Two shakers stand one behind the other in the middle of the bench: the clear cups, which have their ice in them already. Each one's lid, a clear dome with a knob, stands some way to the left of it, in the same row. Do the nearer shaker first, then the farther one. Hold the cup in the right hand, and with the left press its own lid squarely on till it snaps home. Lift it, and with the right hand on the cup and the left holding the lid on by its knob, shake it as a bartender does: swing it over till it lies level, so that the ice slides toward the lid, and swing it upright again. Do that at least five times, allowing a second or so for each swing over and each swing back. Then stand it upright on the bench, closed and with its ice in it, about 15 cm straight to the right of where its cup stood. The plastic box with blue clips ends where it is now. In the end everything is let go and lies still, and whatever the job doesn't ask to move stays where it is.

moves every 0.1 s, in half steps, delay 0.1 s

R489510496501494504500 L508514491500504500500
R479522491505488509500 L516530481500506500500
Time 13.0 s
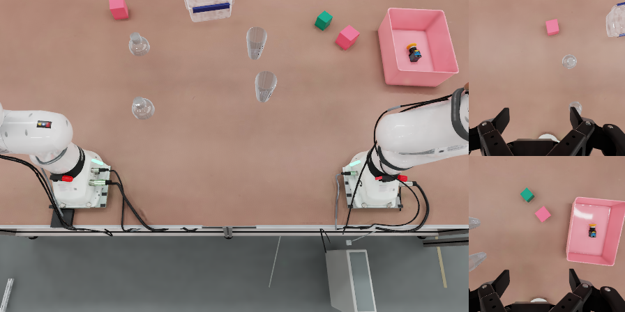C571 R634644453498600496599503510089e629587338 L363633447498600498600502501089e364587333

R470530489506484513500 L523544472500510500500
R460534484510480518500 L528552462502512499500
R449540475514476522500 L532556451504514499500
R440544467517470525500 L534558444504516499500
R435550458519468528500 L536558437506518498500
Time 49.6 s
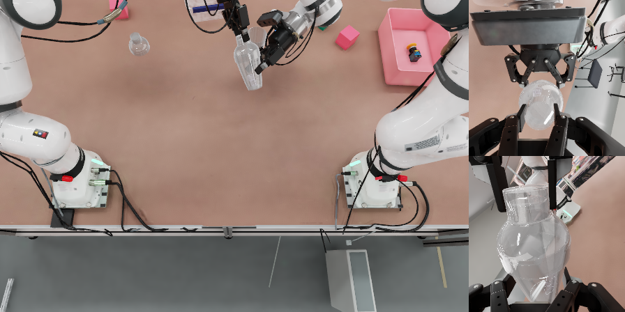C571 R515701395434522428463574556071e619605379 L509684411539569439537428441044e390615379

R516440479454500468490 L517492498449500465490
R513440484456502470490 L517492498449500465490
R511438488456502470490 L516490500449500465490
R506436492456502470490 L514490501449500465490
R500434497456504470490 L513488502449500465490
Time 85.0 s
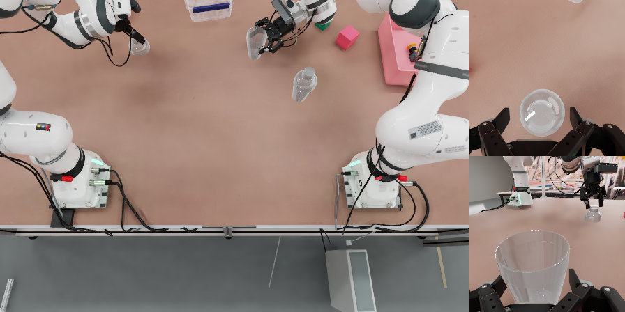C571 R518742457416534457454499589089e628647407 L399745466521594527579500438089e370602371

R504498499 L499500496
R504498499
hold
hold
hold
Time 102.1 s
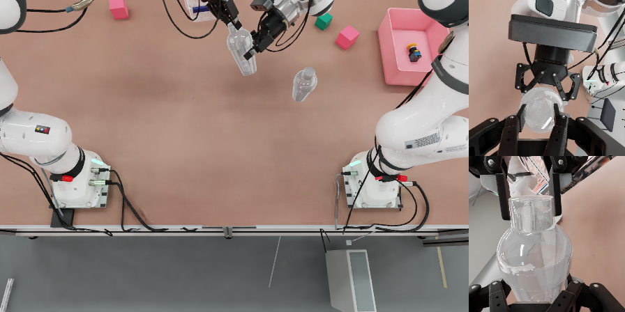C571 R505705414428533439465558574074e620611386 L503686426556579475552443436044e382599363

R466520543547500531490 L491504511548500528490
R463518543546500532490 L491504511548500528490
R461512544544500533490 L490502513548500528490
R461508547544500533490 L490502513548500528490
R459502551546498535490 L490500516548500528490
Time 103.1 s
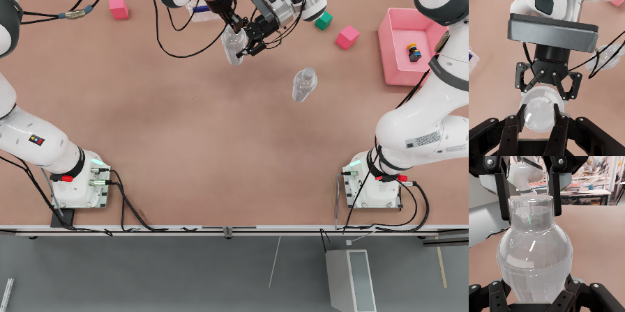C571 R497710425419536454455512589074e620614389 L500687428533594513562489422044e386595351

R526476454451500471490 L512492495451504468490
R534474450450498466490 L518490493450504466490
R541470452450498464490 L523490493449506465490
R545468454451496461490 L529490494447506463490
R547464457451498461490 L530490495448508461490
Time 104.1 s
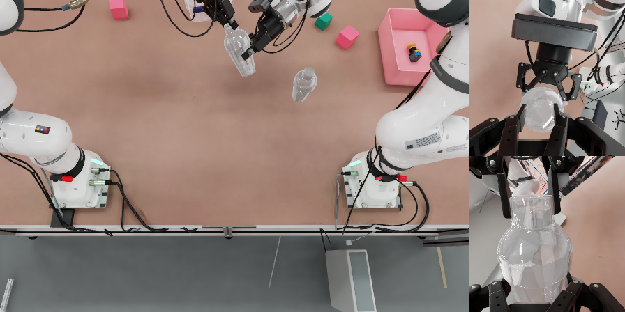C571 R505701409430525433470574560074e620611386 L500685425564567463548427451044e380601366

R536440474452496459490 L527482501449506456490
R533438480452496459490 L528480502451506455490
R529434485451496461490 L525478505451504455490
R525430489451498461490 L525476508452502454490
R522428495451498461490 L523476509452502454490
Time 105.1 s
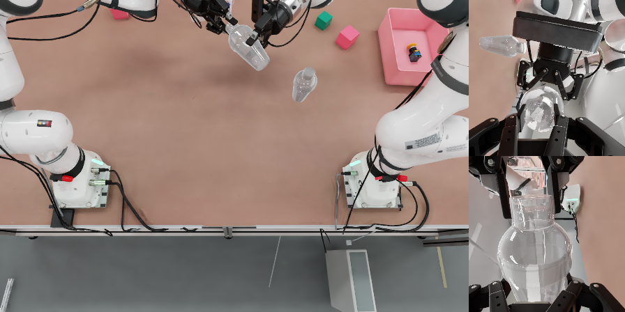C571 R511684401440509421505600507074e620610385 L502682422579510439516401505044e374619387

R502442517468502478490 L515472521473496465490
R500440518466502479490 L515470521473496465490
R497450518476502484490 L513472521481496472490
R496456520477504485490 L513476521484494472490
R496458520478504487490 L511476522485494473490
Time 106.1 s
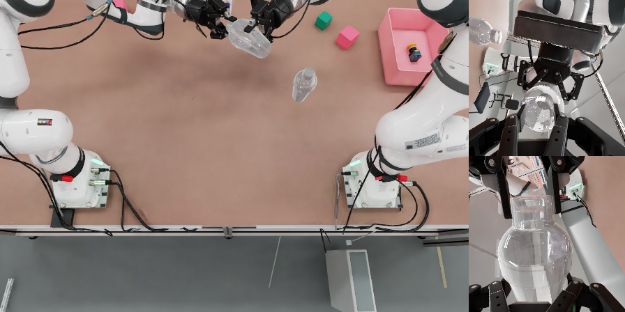C571 R510674402440498420524595480074e620610385 L502680422577478441498405533044e372632396

R497472521488502495490 L511480525494492481490
R497474521492502497490 L511480525498492483490
R497476521493502498490 L511480525500492484490
R497478521493504498490 L511480525501492486490
R496482517494504500490 L511484522500492487490
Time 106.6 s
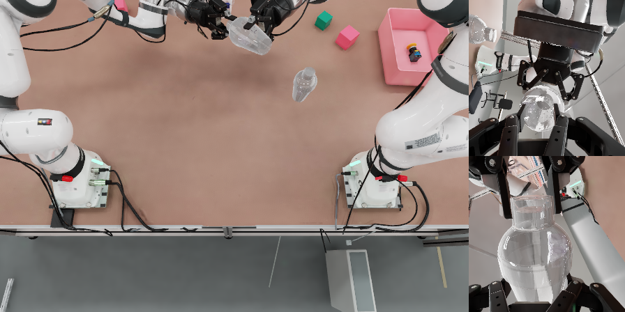C571 R511671403440497420526594477074e621610385 L502678423577474442494406535044e371634397

R495490512 L509490516499494490490
R494496505 L506496510500496494490
R494500500 L505498506
R493502498 L505498503
R495502497 L505498503
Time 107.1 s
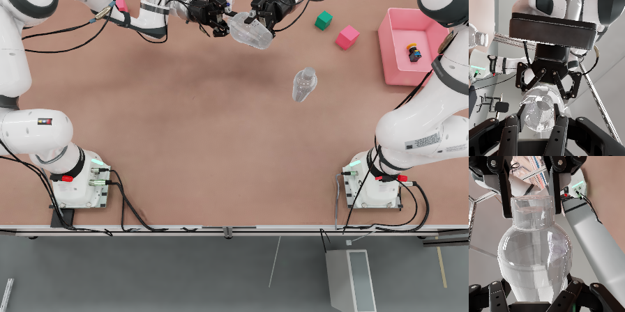C571 R511670405439495421526593474074e621610385 L503677424577470443489407535044e371636398

R495502497 L505500503
R496520493516500510490 L506504500513498510490
R498536489530500519490 L507508499528498518490
R501554486545500528490 L509512498542498527490
R500568482554498532490 L509516492553500537490
R500574482560498533490 L509518489556500541490
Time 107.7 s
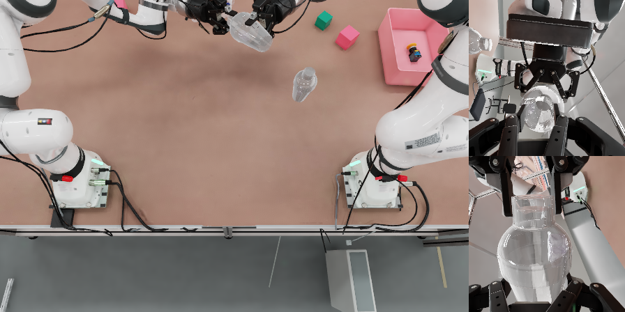C571 R511673405438499422517597485074e621610385 L503678426578481441494403523044e371632396

R498576483563496533490 L510518487558498543490
R495578485563496530490 L508522485556498544490
R492578488563498530490 L508524482556498544490
R488578492563498530490 L506524482555498542490
R485576495564498529490 L504524483555498542490
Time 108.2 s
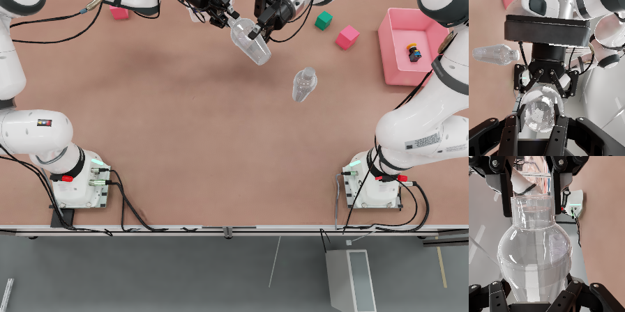C571 R511685405436509424496599516074e621610385 L503680426579517441514402490044e374619387

R483572502563498528490 L503522485554496541490
R478566505563498528490 L501520486554496541490
R477562510563498528490 L500518487554496541490
R473558515563496528490 L497518487552496542490
R470552518562496526490 L495516488551494541490
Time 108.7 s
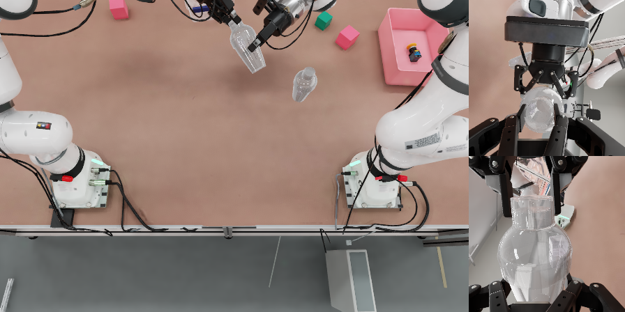C571 R510696409432521430478586547074e621610385 L504683427572551452532415458044e379608376

R469548522560496527490 L494516490551492541490
R466544524560496527490 L492514491549492539490
R461540525558496527490 L491514492549492539490
R458534528556496528490 L489512494548492538490
R455528531554496530490 L485512495548492538490
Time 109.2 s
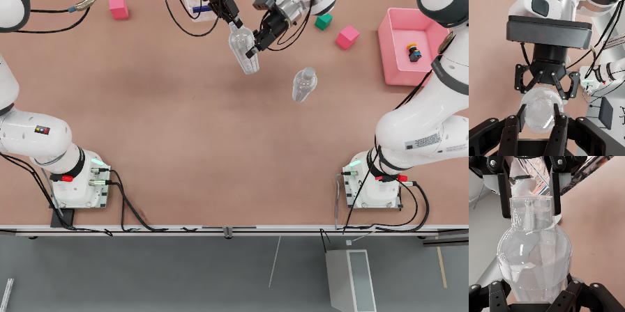C571 R507705415427532440466560573074e620611385 L504686428559576473547441435044e383601365

R453522535554496532490 L483510499550492536490
R450516537553496534490 L482508500548490535490
R447510540551496535490 L480506501550490534490
R446504541551496535490 L477504504549490532490
R446496544551498535490 L477500507550490531490
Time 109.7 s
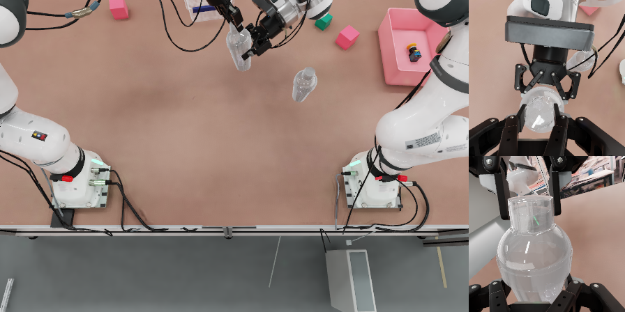C571 R502711423421537450458526587074e620612387 L503688429541591500556475421044e386597356

R444492545551498535490 L475498508549490529490
R465484514520498517490 L482496500520490511490
R484480485492496499490 L486494493491490492490
R498474467470498486490 L491492492469492479490
R509472455459498477490 L495490488458494473490
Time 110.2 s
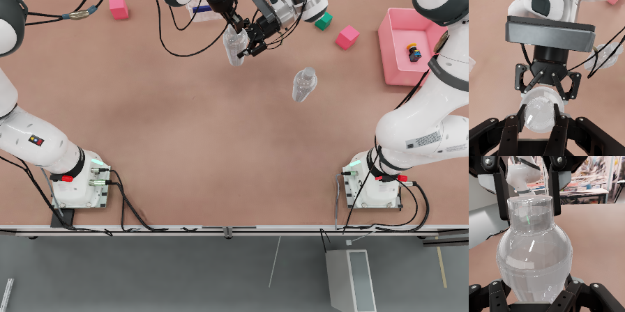C571 R498712426418536455457512589074e620614389 L502688430533594512558490419044e388596352

R518468447457494474490 L500490482454494471490
R527466445456492470490 L507490478451494471490
R534464447457492468490 L513490478448496471490
R536462450457494466490 L517490480447498469490
R539458453457494466490 L519490479447500469490
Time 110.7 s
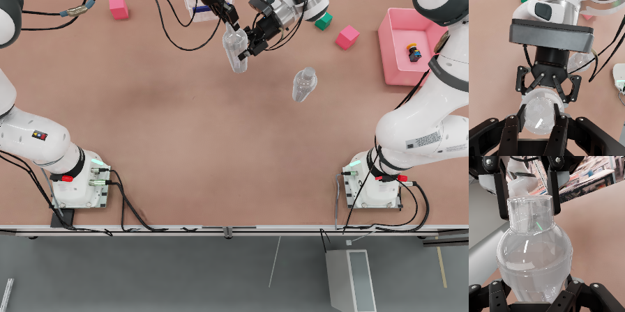C571 R500708418423531445461545580074e620614388 L500687428550586489556458428044e384596356

R539458453457494463490 L519490479446502468490
R539454456457494463490 L520490477446502468490
R536452459459494464490 L520488477446504468490
R533448461459494464490 L519486479447504469490
R531446465459494464490 L519486479449504468490
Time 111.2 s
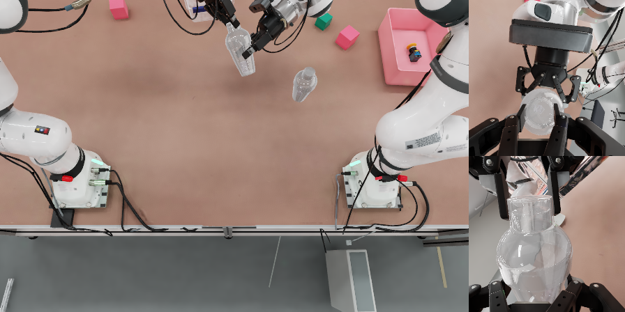C571 R505700410429525434473577558074e620611386 L501685427567564462544425450044e381602368

R529444470459494464490 L517484480449502468490
R528442474459494464490 L517484483449502468490
R523440478457494466490 L515482484449502468490
R520438483459494467490 L514480485450504466490
R515438487459496467490 L514480488450504466490
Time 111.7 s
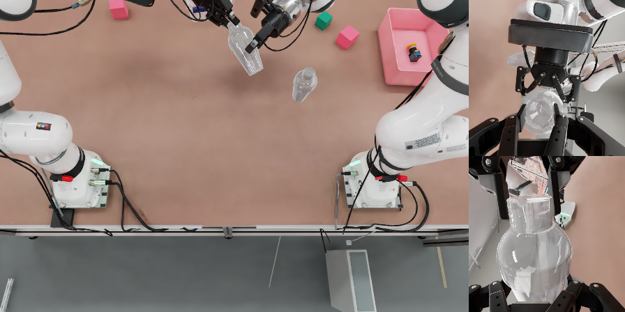C571 R509692405435517426488594533074e620610385 L502683425576539448529408474044e378609378

R513436491457496468490 L512478490450504466490
R509434495457498468490 L511478491450502466490
R504434499456498470490 L509476492449502468490
R503436503456500470490 L508476493449502468490
R500438506456500470490 L506478495450504469490
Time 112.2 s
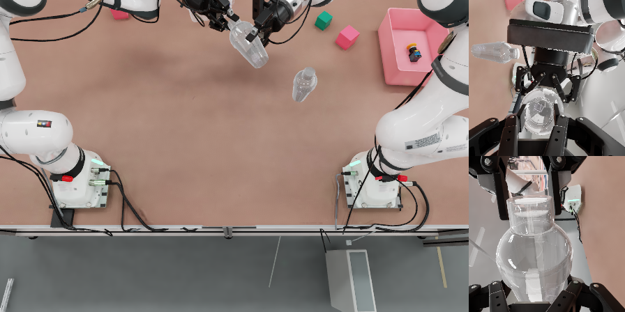C571 R511680402439505421509600499074e620610385 L503680424581501441507400507044e374622389

R496440511457500471490 L507478496451504468490
R495442515457500471490 L506478498451502468490
R499476508485500489490 L507488496478502487490
R503512500512500508490 L508496493508502506490
R505538496535500523490 L506502492530502522490
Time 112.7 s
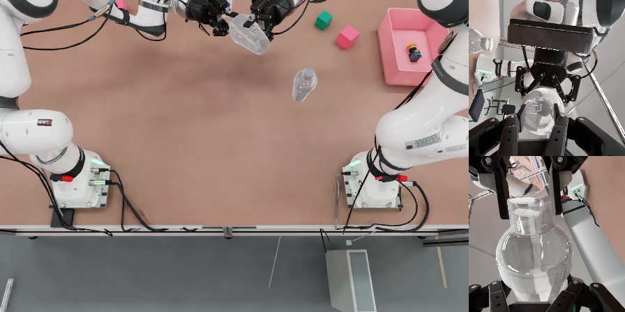C571 R510672404439497421524595478074e621610385 L503678425579475444491405529044e372631395

R503554492549498532490 L506506489544502533490
R502568490558498534490 L505512485552502539490
R502574490561498534490 L506516482555502542490
R498578491563498533490 L504520480555502542490
R495578494564498532490 L503524479553500544490
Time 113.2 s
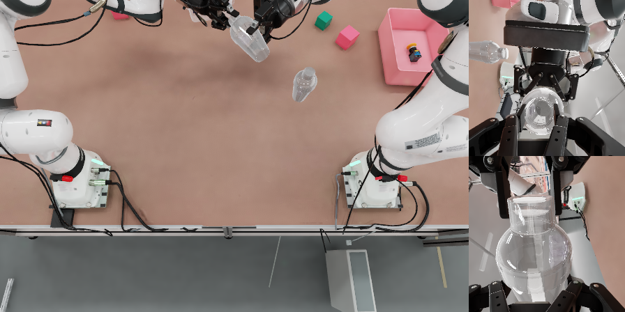C571 R511680404437505422504600503074e621610385 L504679426580503440506400502044e374623390

R493578498563498530490 L502524480553500544490
R489574502564498529490 L499522480553498544490
R484570506564498529490 L497522481552498542490
R482566510564498529490 L496520483552498542490
R480562514563498528490 L493520482549496542490
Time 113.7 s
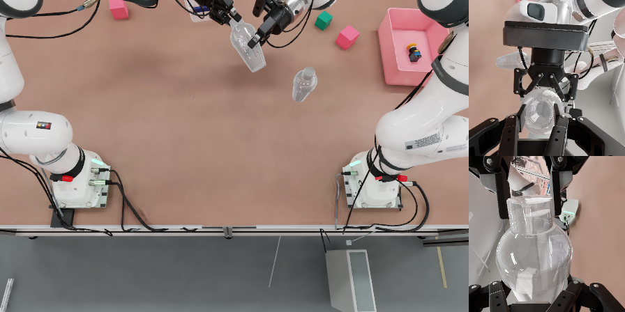C571 R510692406434517427485593534074e620610385 L504682427576538447525408470044e378612380

R477558517563496528490 L493518485549496542490
R474554522563496528490 L491518487549494542490
R471550525562496529490 L488516486549494542490
R468544527562496529490 L487516488548492541490
R467540529559496529490e484502500 L485516489547492539490
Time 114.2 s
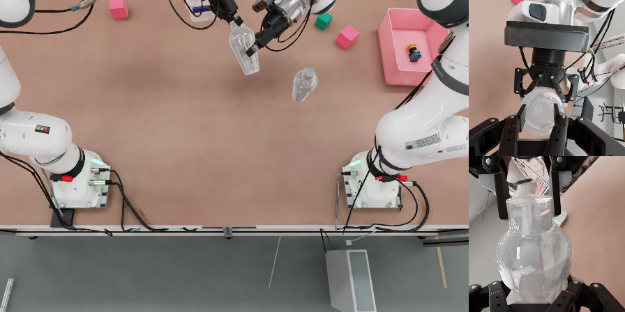C571 R507701412429528436471572563074e620610385 L504684428565567464541430442044e382603369

R462536533557496530490 L482514492547492539490
R459530535557496533490 L479514494547492539490
R454524539556496534490 L476512497547490536490
R454518542556496534490 L475510498547490536490
R461508528539496524490 L476506497532490525490
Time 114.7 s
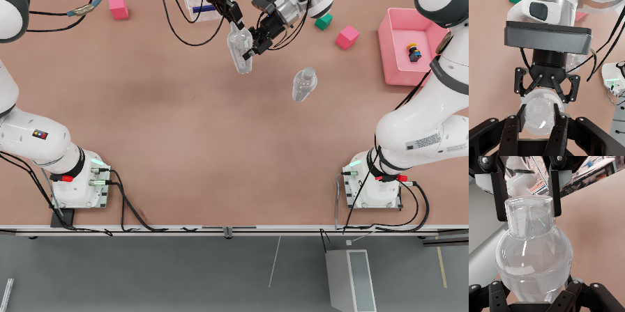C571 R503708419424535446461541582074e619611386 L504687429549587489553461425044e386598359

R461502528536496524490 L475504498531490524490
R462498530535498523490 L474502501530490522490
R461498531535498523490 L474502501530490522490
R467494520526496518490 L476502497520490517490
R469490516523496517490 L476500497517490514490
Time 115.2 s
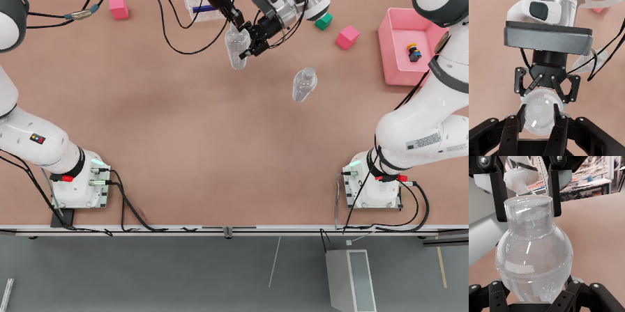C571 R500711424420536452457521588074e619613387 L504688429538592506556482419044e388596354

R470490518521496516490 L476500500516490513490
R469488519523498517490 L476500500519490513490
R470488518524496516490 L477500498519490513490
R469488516523496517490 L476498497519490513490
R472486513520496514490 L476498497516490510490
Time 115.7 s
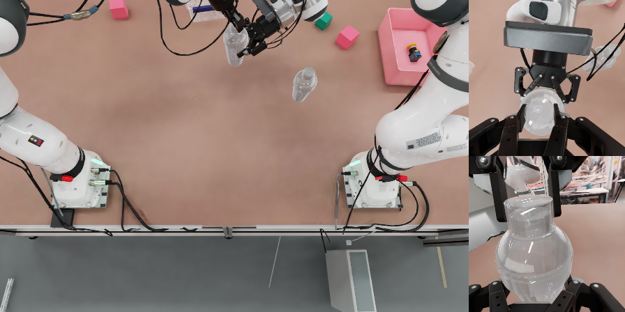C571 R498711427418536456456510589074e619614388 L503688430532593515557493418044e388596352

R474486509516498513490 L476498497511490506490
R478486505511498509490 L478498495507490505490
R481484503509498508490 L480498496504490502490
R483484502508498506490 L480496496504490502490
R483484502508498506490 L480496496504490502490
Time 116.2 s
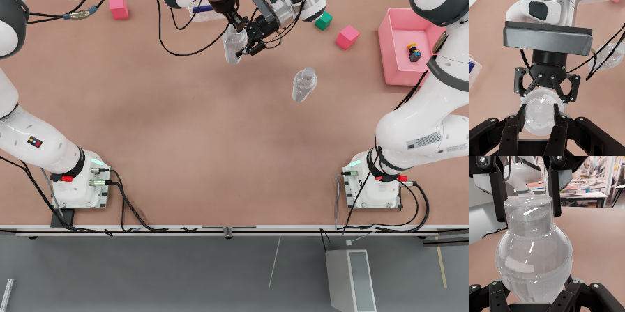C571 R497711428417535457456504590074e618614389 L502688430530594519557499418044e389595351

R483484502507496508490 L480496496504490502490
R484486500505496506490 L482498494501490502490
R487486498505496506490 L485500495501490502490
R490490498504496505490 L486502493500490500490
R492490497 L488502492500490500490
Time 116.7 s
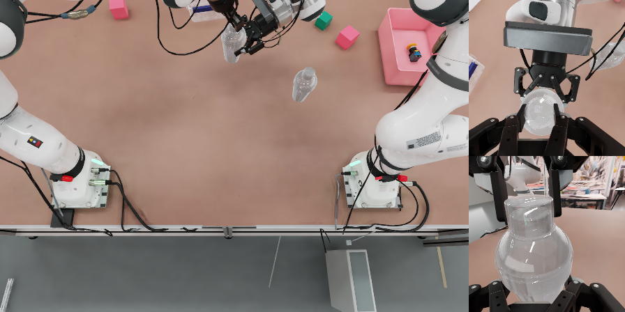C571 R496711429416535458456502590074e618615389 L502687431529593520557500418044e388595351

R493490495 L488502492500490500490
R493490495 L489502494500490500490
R503490482488498495490 L491502489485490492490
R511488467474498485490 L494500484470490484490
R521484453459498477490 L497498481457490474490
R530480446454496471490 L500496479451490471490
R538476443453494467490 L506494476447492469490
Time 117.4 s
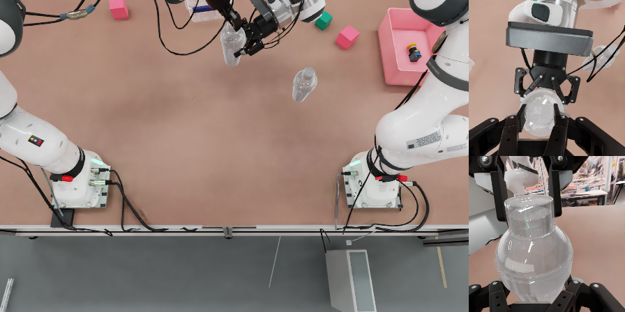C571 R496710425417533454457516589074e618615389 L501687430536593510557486419044e387595352

R547474444453494464490 L512494477446492470490
R552472447453494461490 L516494479444494469490
R555470450455494460490 L520496480444496469490
R556468452455494460490 L521496479444498469490
R555466453455494460490 L521496479444500469490
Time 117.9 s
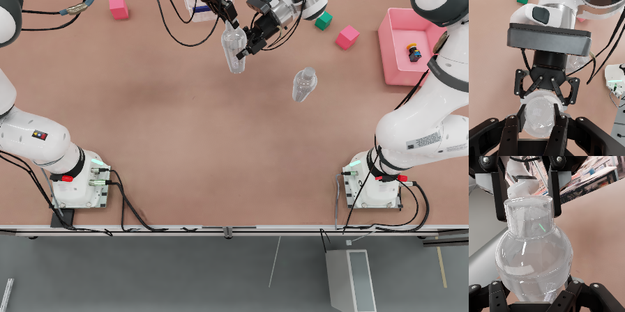C571 R500705415424529441461553576074e619613388 L500685428555582482553449432044e384597358

R552462456455496460490 L521494479444500469490
R551458459454496458490 L520494480444502469490
R548456461454496458490 L520492480444502469490
R548454464454494458490 L520492480446502468490
R545450469456494458490 L518492482446502468490
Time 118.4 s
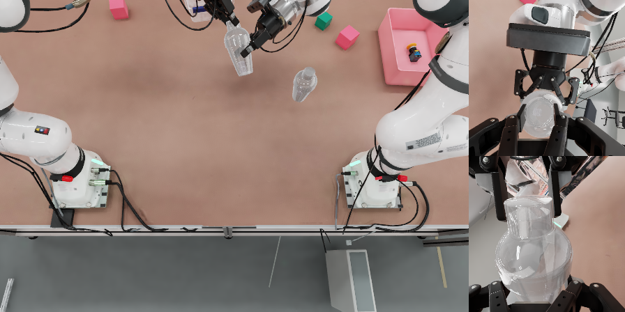C571 R504698408430522432473580553074e619611386 L501683427569560459541421453044e381603369

R542448472456494458490 L518490484446502468490
R537446479456494458490 L517488486446502468490
R535444483455496460490 L515488487446502468490
R532444488456496461490 L515488490447502466490
R528442492456496461490 L513488491449502468490
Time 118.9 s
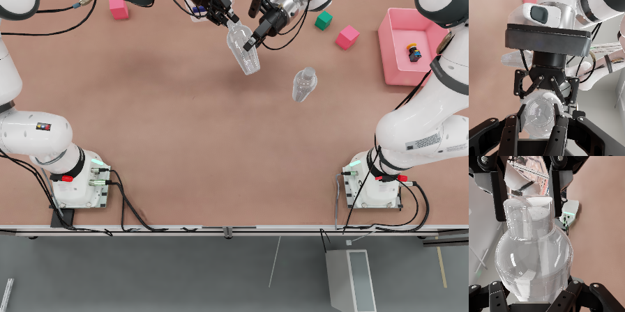C571 R508688403436514424491596525074e619610385 L502681425578529445523404482044e378612380

R523442496455498463490 L512486492449502468490
R518440500453500464490 L509486492449502468490
R514440504453500464490 L508486493447502469490
R512442508453500464490 L506486495449502468490
R509444513453500464490 L506488498450502469490
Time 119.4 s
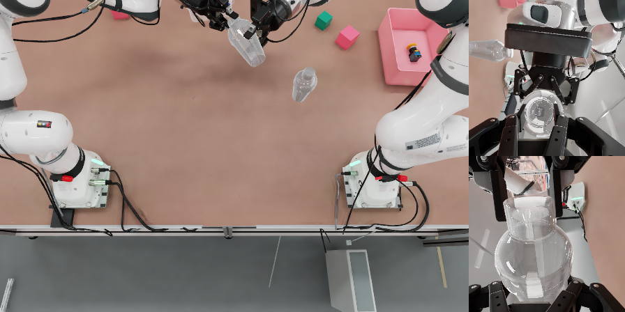C571 R509678402439504421509600498074e620610385 L503678425581497441504401510044e375622390

R506446516454500465490 L506488498450502469490
R509482511483500483490 L507498496477504488490
R514516504510500502490 L508506493507504508490
R516542500533500517490 L508510493528502523490
R515558495546500526490 L506514489544502533490
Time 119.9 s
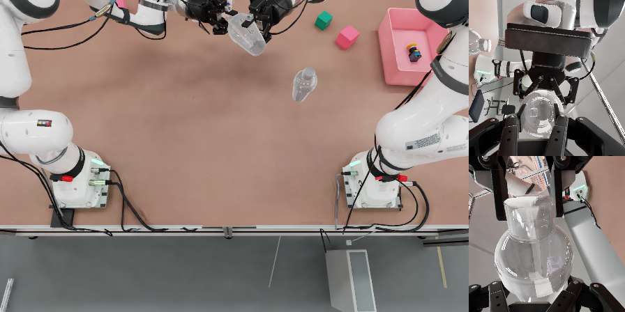C571 R509672404439497421519596482074e620610385 L503677426579477443491404526044e374630395

R515572493554498530490 L505520485551502541490
R513578491559498529490 L506524482553502544490
R510582494560498527490 L504528480555500545490
R507582496559498526490 L503530479553500544490
R504580499559500523490 L502530480553498544490
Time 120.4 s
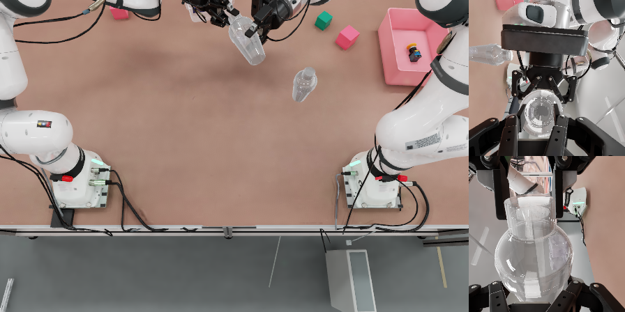C571 R509682404437507423497599511074e620610385 L504678427580510440509401495044e376620388

R500578503559500523490 L499530480553498544490
R497576508559500523490 L497528481552498542490
R495572512558500521490 L496526483551496544490
R492568515558500521490 L494526484551496544490
R490564519558500521490 L493524485549494542490
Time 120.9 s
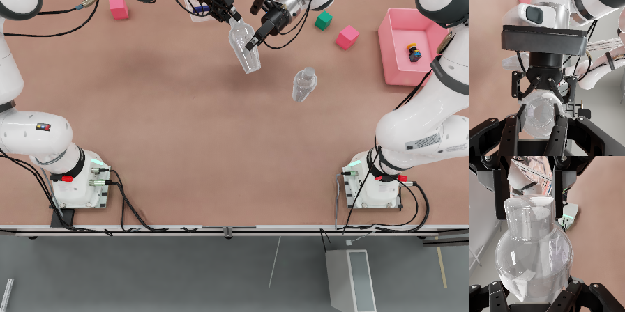C571 R508692406433517427481590539074e620610385 L504681427575541448526409467044e379610378

R488560523558498521490 L490522485549494542490
R485556526558498521490 L488522486548492541490
R484552530555498521490 L485520489546492542490
R481548533554498523490 L484520490546490542490
R477542535554498523490 L482520492547490539490
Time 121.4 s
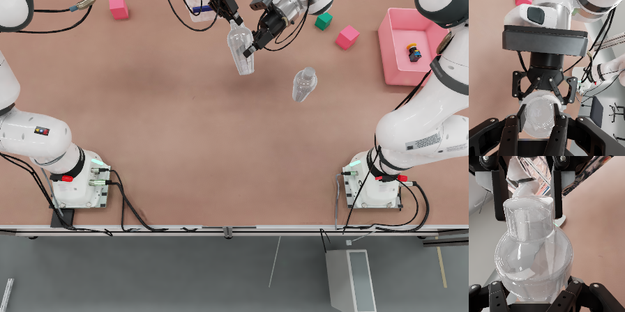C571 R505701412428528436467567567074e619610385 L504683428563570467542433440044e383602367

R476538536552498524490 L481518493545490537490
R473534539551500525490 L479516494545490537490
R469528540550500528490 L476514497544490536490
R468522543549500529490 L475512498546488535490
R467516544548500528490 L474510501546488532490
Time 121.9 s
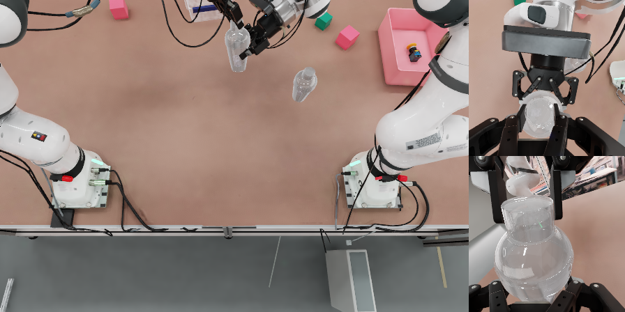C571 R500708420422535448457531585074e618612386 L504686429545589495554469422044e387597356

R467510547548500528490 L473508502546488532490
R465504548547500531490 L471504503547488531490
R484498519518498511490 L477502498518488511490
R505496490489498494490 L482500492489488494490
R519490473467500481490 L487498490466490479490
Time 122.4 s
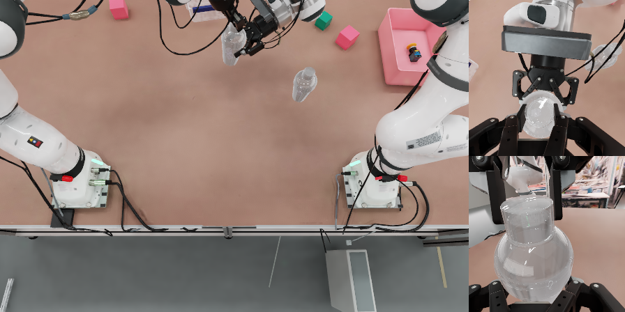C571 R495710426417535455455507589074e618614388 L502686430532594515557493418044e388595351

R529486460455500472490 L491498487455490472490
R538482452451496468490 L496498480450492472490
R545480448452494465490 L500498476447494472490
R552478450452494462490 L507498478447496472490
R556474455452496459490 L511498480446496470490
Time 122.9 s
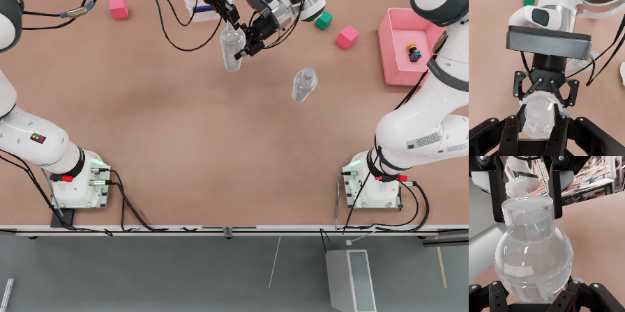C571 R497707419421531447458535583074e618614388 L500685429547588494556465425044e385596354

R557470456454496458490 L514496480446498470490
R557466456452496457490 L516496479444500469490
R556462457452496457490 L516494479444502469490
R554460462452496457490 L516494479446502468490
R551456464454496458490 L516494479447502469490
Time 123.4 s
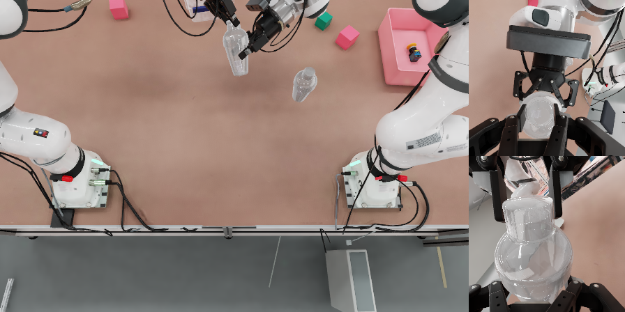C571 R502701410428525435467570564074e619612386 L501683427564569467546431445044e383600364

R549456468454496458490 L516494479447502469490
R546452471454496458490 L514492480447504469490
R544450475454496458490 L514492483447504469490
R540446482454496458490 L513490484449504468490
R538444486454496458490 L512490487449504468490
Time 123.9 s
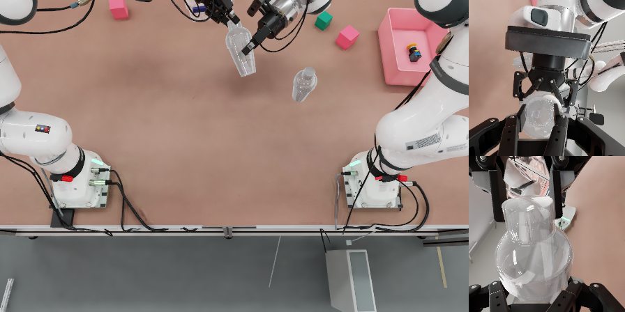C571 R506693405433518428481590540074e619610385 L502682426575545451532411468044e380607374

R533444493455496460490 L511488488449504468490
R530442495453498461490 L509488489449504468490
R526442499453498461490 L506488489449504468490
R521440503453500461490 L505488490450502469490
R518458506468500472490 L505492490463502479490
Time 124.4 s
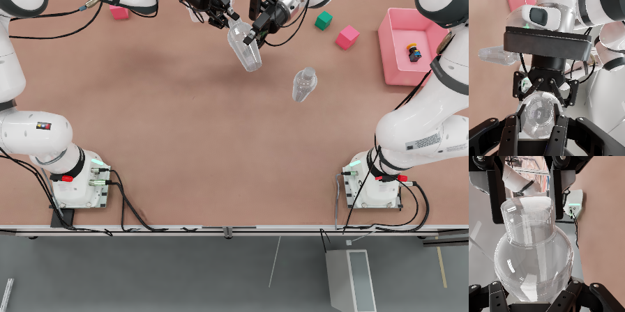C571 R508682402439507421503600507074e619610385 L503679425580508441510400501044e377618386

R515464508471500475490 L503492492466504482490
R513466510472500477490 L503492492470504484490
R515464511472500477490 L503492492470504484490
R513476510479502481490 L503496492477502488490
R512480511481502484490 L503498492479504491490
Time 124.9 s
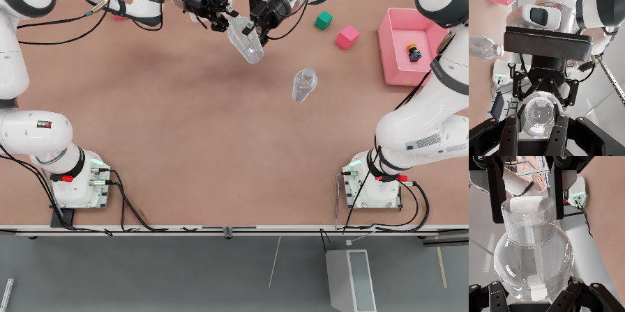C571 R508675402440501420515598490074e619610385 L503678425580486441497402519044e375626392

R512482511483502486490 L502498490481504493490
R512480511481500484490 L501496492481504493490
R512480514481500484490 L502496493478502493490
R512482514481500484490 L502498493478504493490
R512486514483500486490 L502500493482504494490
